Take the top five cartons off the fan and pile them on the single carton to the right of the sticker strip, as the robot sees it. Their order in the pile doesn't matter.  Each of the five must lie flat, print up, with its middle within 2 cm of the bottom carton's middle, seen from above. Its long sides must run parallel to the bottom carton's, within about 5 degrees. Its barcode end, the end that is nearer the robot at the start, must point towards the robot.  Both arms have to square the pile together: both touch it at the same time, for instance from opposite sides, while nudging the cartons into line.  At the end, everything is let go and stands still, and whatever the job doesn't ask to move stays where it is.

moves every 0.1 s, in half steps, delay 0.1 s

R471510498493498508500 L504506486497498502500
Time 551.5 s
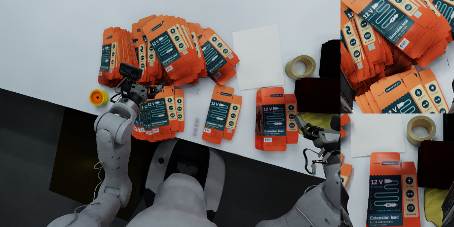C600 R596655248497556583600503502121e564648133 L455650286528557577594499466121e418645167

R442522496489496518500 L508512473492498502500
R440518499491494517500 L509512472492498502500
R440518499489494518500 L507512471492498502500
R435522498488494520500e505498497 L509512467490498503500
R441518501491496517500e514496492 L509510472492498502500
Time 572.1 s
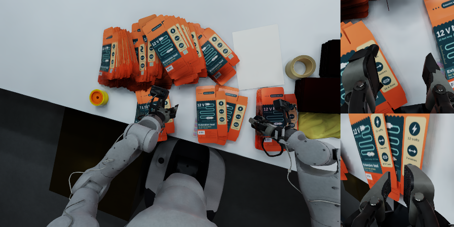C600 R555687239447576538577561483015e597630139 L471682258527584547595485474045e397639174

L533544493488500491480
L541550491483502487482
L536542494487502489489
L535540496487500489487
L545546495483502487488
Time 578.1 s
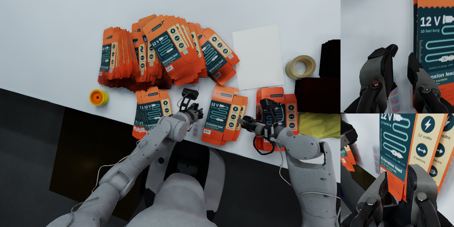C600 R542690238436570530571569489024e592634143 L502701253540586531591466476016e419645177

R436510500498488513505 L464462505509500508522
R430510498499488514505 L459458505510500510520
R435510498499488514500 L464458505512500509513
R433510499498488513500 L461460504511498507520
R429510501498488513500 L458460503511498507519
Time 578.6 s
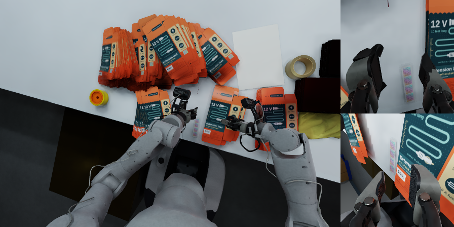C600 R526692237425563522563577495030e586638148 L492690255533586540594476475045e411644177

R433508499500490512500 L462464506509500508512
R435510498500490512500 L462464506509500508517
R430512498500490512500 L458462507508498507515
R427512497498490513500 L460462506508498507510
R427510497498490513500 L458464507508500507517
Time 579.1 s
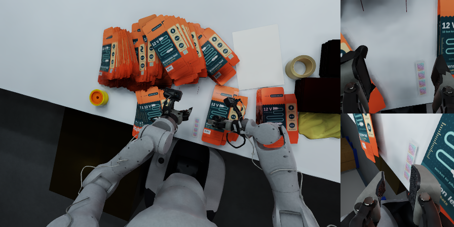C600 R509695236417555514555583500030e578642154 L482680256527584547595484474074e404641178

R426510498500488512500 L457462506508500507516
R423510498500488512500 L454462508509498508510
R423512498499490510500 L454462508509498508517
R424514499499490510500 L452460509508500507516
R431510500499492510500 L456464507508500507511
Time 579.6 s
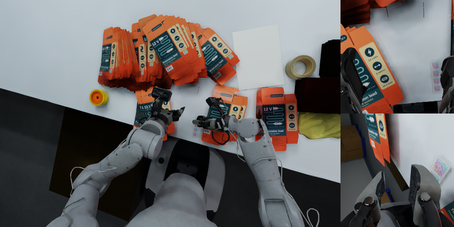C600 R491699234412546505547588504030e567644161 L471671258521582554596492474099e396638178

R436512501499494507500 L452462509511498507517
R443516500500496504500 L449462508509498508516
R452514500499496503500 L454466508508498507510
R461514499 L477482504
R467516503 L493496499
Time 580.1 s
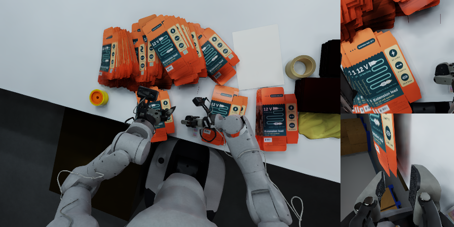C600 R478702234409542501542591505030e558645167 L461662261515578560597500475120e389634178

R470514501
R479510500
R485508502
R489510501
R489510501
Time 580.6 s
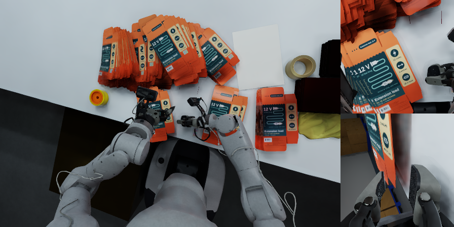C600 R472706234409542501542591505030e554645169 L460662260515578560597500475120e388633177

R489510501
R489510501
R489510501 Le492494507
R492506502 Le492494507
R497502502
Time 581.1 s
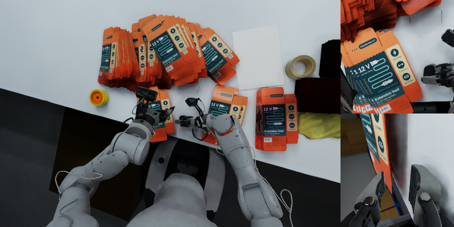C600 R470708233409542501542591505030e551644170 L460662260515578560597500475120e387633178

hold
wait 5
R490502499
R480506497
R470502496
R470500496
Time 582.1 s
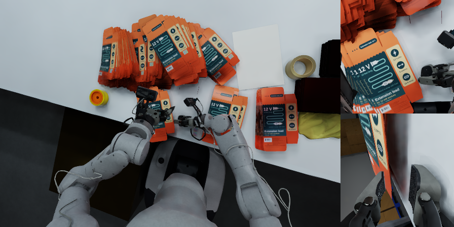C600 R467709234409542501542591505030e550644171 L460662260515578560597500475120e387633178

R469498499
R469500499
R468500500
R468500500
R478498498498500501486
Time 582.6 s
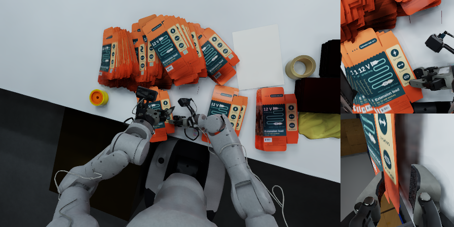C600 R460709233409542501542591505030e546644172 L460662260515578560597500475120e387633178

R490498499500500500486
R500500500500500500490
hold
hold
hold
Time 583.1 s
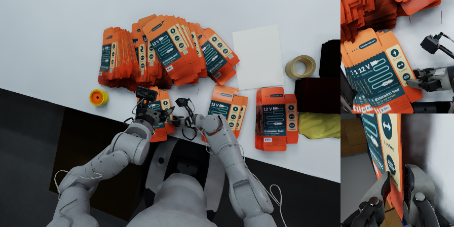C600 R458709233409542501542591505017e544643173 L460662260515578560597500475120e387633178

hold
R500500500500500500490
R500500500500500500490
R500500500500500500487
R500500500500500500488
R500492500501500511488
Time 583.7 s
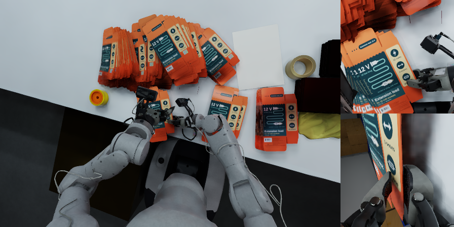C600 R458709233409542501542591505013e544643173 L460662260515578560597500475120e387633178

R500482500501498522490
R502482499500500521489
R501480502498500517491
R498474501498500517492
R498476501498500513493
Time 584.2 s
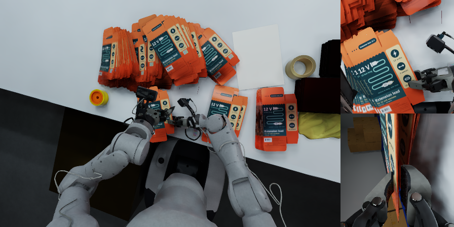C600 R458704233404527500527596506008e543642175 L460662260515578560597500475120e387633178

R495470503499500510494
R495466503499500510494
R506462503
R518460504
R538448511502502499496
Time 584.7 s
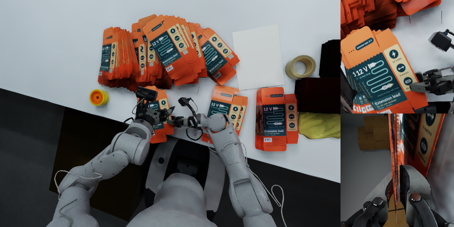C600 R459697233402521499521598504006e545643173 L460662260515578560597500475120e387633178

R554442513502502496496
R570434518504500495496
R580432519503500494496
R552456514504502495496
R519484505
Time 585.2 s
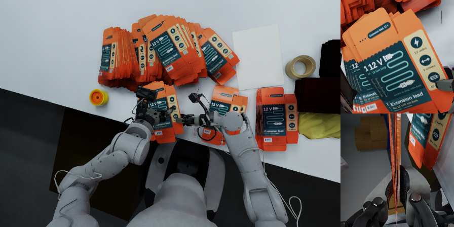C600 R473683237403525500525597505005e556645167 L460662260515578560597500475120e387633178

hold
R497498499
R497498499
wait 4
R528502493500504500496
R558504488497508499496
R555510492496508498496
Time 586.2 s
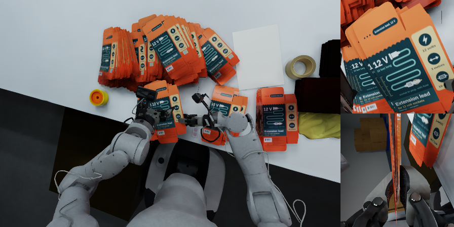C600 R477681236403525502525597505005e560645165 L460662260515578560597500475120e387633178

R557510491499508498496
R564508487499510498496
R557512491498510497496e543494471
R556512489496510498496e543492471
R566512486496510498496
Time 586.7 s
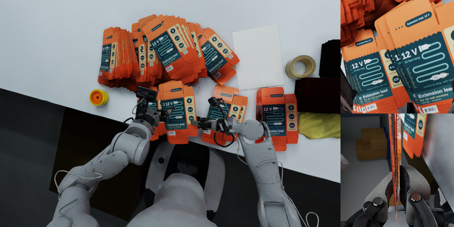C600 R491683234404526509526597502005e568645157 L460662260515578560597500475120e387633178

R556512489499510498496
R556512489499510498496
R562510488497512499496
R555512492498510497496
R557512491498512497496
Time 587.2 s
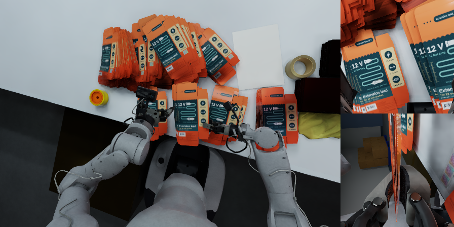C600 R504685232405526517526596498005e576644149 L460662260515578560597500475120e387633178

R567512488496516498496
R571516487495516496496
R572518485495516496496 L515504503497502499500
R575518483496516498496 L529508507495502496500
R575512483496516498496 L534510508495502496500
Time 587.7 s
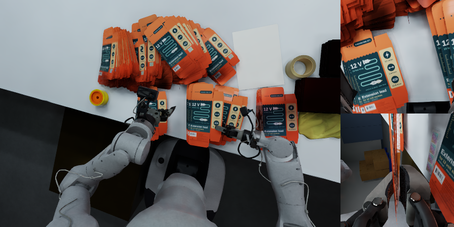C600 R519687229408528528527596493005e581641140 L462662261516579560597499475120e388633179

R574514485496518498496 L538514506495502496500
R574516485496518498496 L541514507494504494500
R559516487496514498496 L532512507495504496500
R547520490496510498496 L533512506495502496500
R539522492498510497496 L542516506493502495500
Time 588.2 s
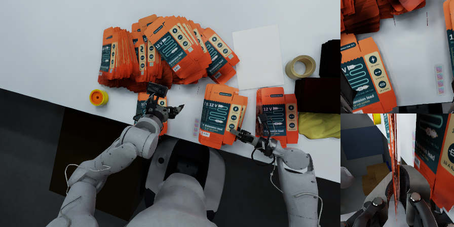C600 R535690226413530539527595487005e586638132 L470665262521580556596494473120e395637183

R528542496496506489496 L547520506492504493500
R514558497496502484496 L545520507492504493500e525506520
R504546500495500487496 L541520504492504493500e522506519
R505536497495500487495 L541520504494504494500
R508526498495500487495 L539522501494502494500
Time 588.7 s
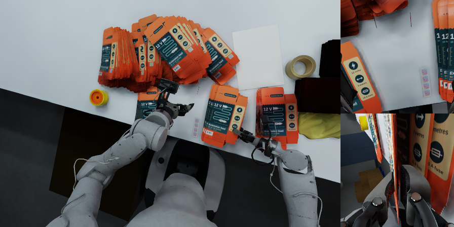C600 R539699226418538542535592484007e586638132 L481670264527583550595487471120e402639187

R510520497494500490494 L538524499493502495500
R510514497496500493514 L536522498492504493500
R507510496497500495508 L536522498493504492500
R518504492498500497505 L530524497494502494494
R527498487 L529526495493502495494e512502509
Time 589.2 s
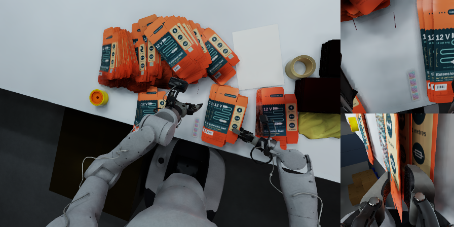C600 R540703225420544541540590482016e586637132 L490676263533583544593480469119e408641188

R533494486498500497500 L530526492493504495476e510500510
R531492485499500494500 L528526496493504495480
R527486487499498494500 L527528491493504495460
R524482489498498492500 L525528491494502494470
R518460492497500486500 L524528489494502494460
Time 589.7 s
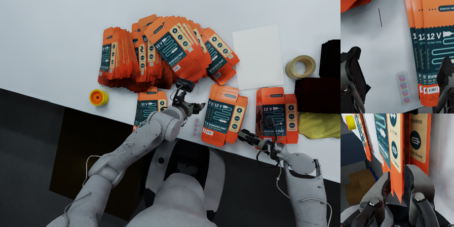C600 R546700222421547540543588481016e590634129 L497682262538584538591473468079e412642189

R514438492495500480500 L520532486493504495464
R510452494497498483500 L513522490494502497474
R507480501495496482507 L511522491494500497460
R504502507492496477507 L516526488494502494464
R498498524492492474527 L510522490495502496477
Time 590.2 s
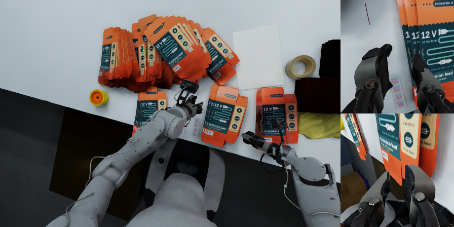C600 R548692221429561536556580477019e596629126 L502688260543584534589468467014e414643187

R496496534491490475523 L502510495
R492494551489490476540
R489494557491490480536e488520576
R490492547495492487524
R492494539495494491540
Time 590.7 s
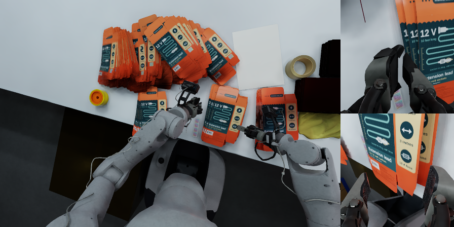C600 R547693230441577524573564475073e596631139 L503690259544584532588466468000e415643186

R494498531494494490540
R494496531495496491533
R496496525496496493514
R497498520497498495500
R496500518497498495500
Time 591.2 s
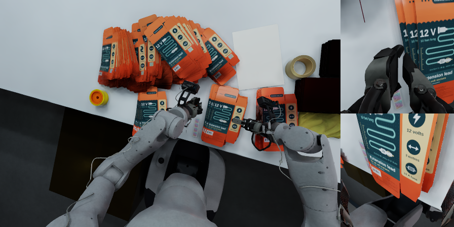C600 R545692236445582518578558475120e594632149 L503690259544584532588466467000e415643186

R498500517497498495500e507488528
R498500517497498495500e508486530
R504500516499498494500
R506500510
R502500503
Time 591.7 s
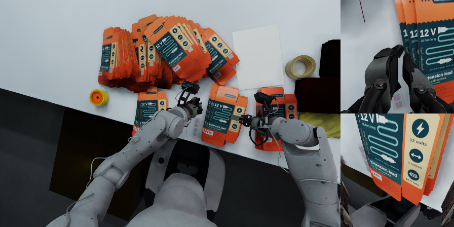C600 R544693239448584515580554476120e594630155 L503690259544584532588466468000e415643186

hold
hold
R502520508498498497500 L503522498485500502500
R500538516497496495500 L508546498470502503500
R493540516498498497500 L510554506470502503500
R492536514500500496500 L511552507473500501500
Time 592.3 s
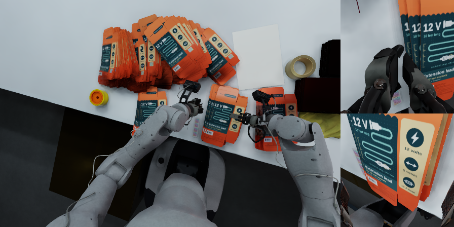C600 R544697241450585514582552477120e592631158 L504696257543588520588463471000e419643190

R493532508 L512556505480500502500
R491526505 L514558504488500502500
R491520505 L516558500
R490516503 L515552498
R494512501e500496509 L512540498
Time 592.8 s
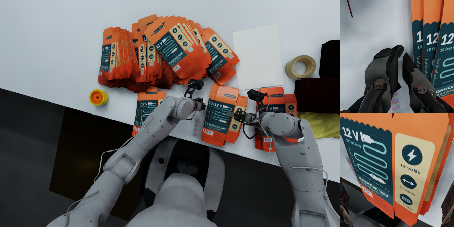C600 R542704243451586514583551476120e589633160 L507711258542590508589461476000e427642194

R490506503e501496511 L512518498
R489502504 L515502498
R483500507 L518498499
R479500507 L516500500
R480500509 L514500501
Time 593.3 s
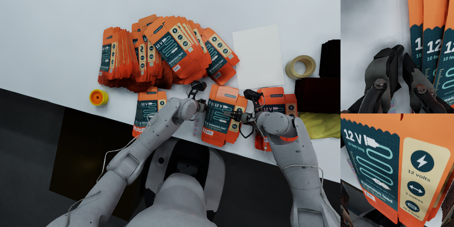C600 R538705243451586513583551476120e588633162 L511715256542590507589461476000e430642194

R482498508 L512498500
R485498506 L512498500
R485500506 L512498500
R484500504 L512498500
R482498505 L512498500
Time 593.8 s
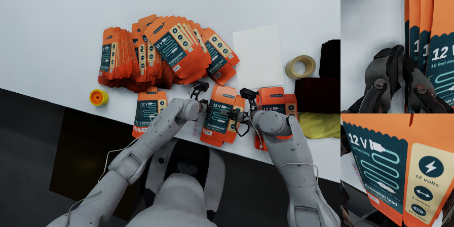C600 R535706244451586513583551476121e587634163 L513715256542590507589461476000e432642195

R489498504 L507498501
R495498503 L504498502
R497498502 L504498502
R497498502 L504498502
R497498502 L504498500
R497498502 L504498500
R497498502 L503498501
R497498502 L503498501
R497498502 L503498501
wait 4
R508500491 L488498495
R518500479 L474496490
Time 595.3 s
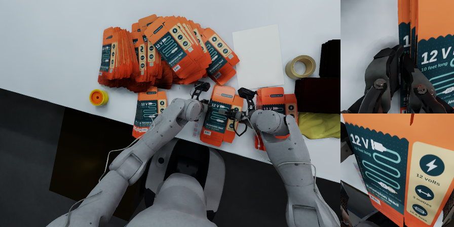C600 R533705245451586514583551477122e586634163 L514715256542590508589461476000e433642195

R518504467 L468502484
R516508463 L470508483
R511508471 L479508487
R510508476 L483506491
R509508479 L485506494
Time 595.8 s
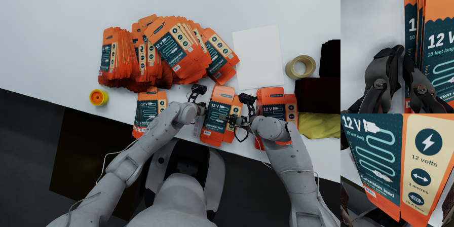C600 R534705239450586514583552477121e589634158 L511714252543590508588460475000e428643191

R509508479 L487506493
R510508481 L487508493
R509508483 L487508493
R509508483 L485508494
R509508483 L488506495
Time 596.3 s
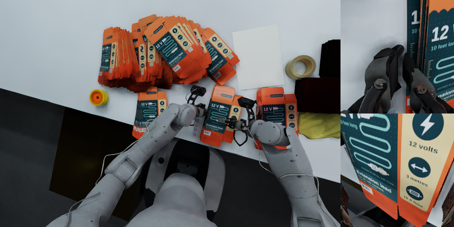C600 R533706235450586514583552477121e590634155 L510715250543590508588460476000e427644190

R509506488 L487506498
R510504494 L491506500
R511504499 L489506501
R511504499 L489504501
R511504499 L491504500
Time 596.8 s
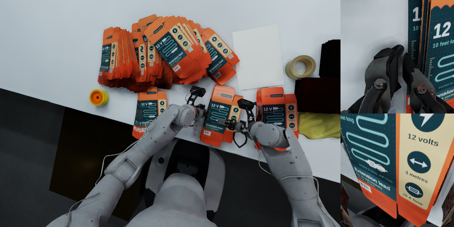C600 R533706233450586514583552477121e590634154 L509715250543590508588460476000e427644189

R511504499 L494504501
R508504498 L496502500
R505502497
R503502498
hold
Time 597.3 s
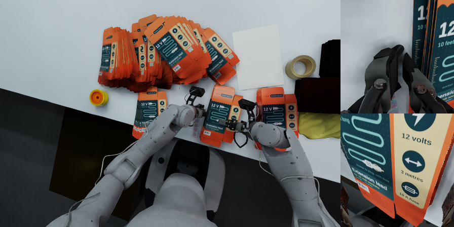C600 R534707233451586514583551477121e590634153 L508715250542590508589461476000e426644189

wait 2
L500502500
hold
L500504500
L500506500
L502506499
L502504499
hold
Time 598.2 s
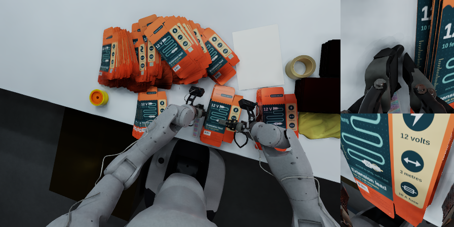C600 R534707233451586514583551476121e590634153 L508716250542591508589461476000e426644189

L502504499
L502506499
L500500500
L500500500
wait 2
R494500501 L506500499
R490500503 L512500498
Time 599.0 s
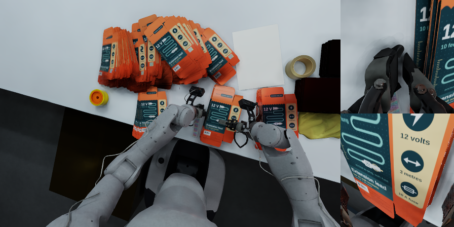C600 R534707233451586514583551476121e590634153 L508716250542590508589461476000e427644189

R484498504 L516500496
R481498504 L518500495
R482498505 L516500496
R482498505 L516500496
R489498504 L511500499
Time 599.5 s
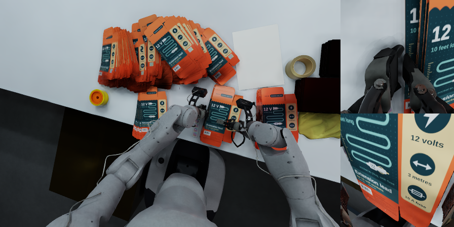C600 R531707234451586514583551476121e589635154 L511716249542590508589461476000e429644189

R495498503 L508500498
L503500498
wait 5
R510494497 L496492500
R524486493 L489484501
R531476494 L483470507502500499514
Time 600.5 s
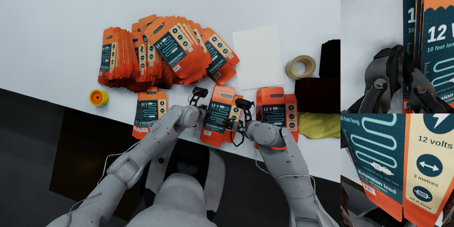C600 R531706234451586514583551477121e589635154 L512715249542590508589461476000e429644189

R534470495 L479460512502498499508
R530462499 L478450517502498499516
R531456501 L479446519500500500510
R531454506 L481446520502500499521
R532454505 L485444522506498499515
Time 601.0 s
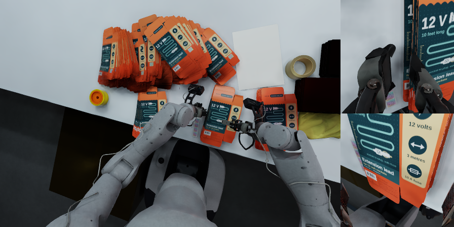C600 R537697233451586513583551477121e594631153 L507705252542590508589461476020e424643190

R531454506 L486446520512498500526
R532452507 L487446521516498500519
R531452510 L488446519521496500532
R532450512 L488448516523496501523
R530448513 L490446515528496500538
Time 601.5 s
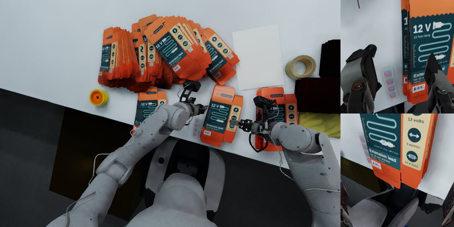C600 R544686234451586513583551477121e599626153 L503691257541589521590464474061e419643190

R531448515e527464512 L490446515530494499527e469498490
R532446516e528460514 L493444513532494500540e473498485
R537448516 L494444515535494501530
R522468511 L500466504521498500519
R510488506 L501492497504500500505
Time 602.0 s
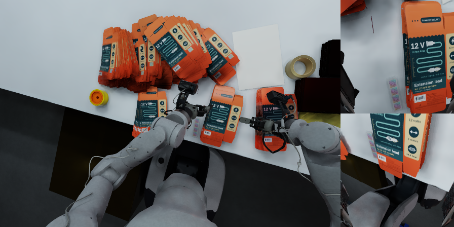C600 R550673238451586513583551477121e604620155 L502677262539580546591472470118e413643187

hold
hold
hold
hold
hold
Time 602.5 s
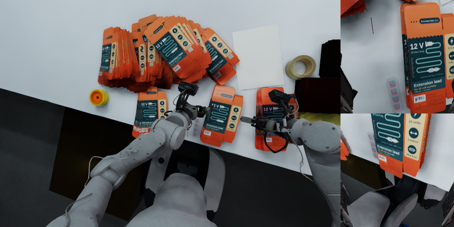C600 R550673238451586514583551477121e604619156 L502677261539579547591473470120e413643187

hold
hold
hold
hold
hold
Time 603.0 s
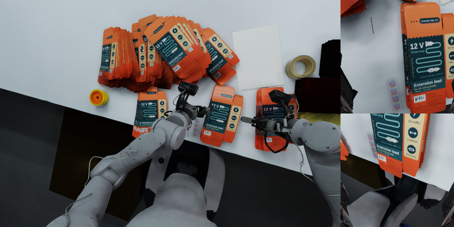C600 R551673238451586514583551477121e604619155 L502677261539579547591473470120e413643187

hold
hold
hold
hold
hold
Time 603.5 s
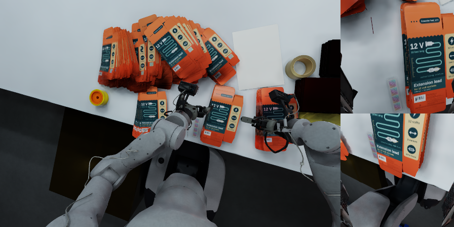C600 R551673238451586514583551477121e604619155 L502677261539579547591473470120e413643187

done
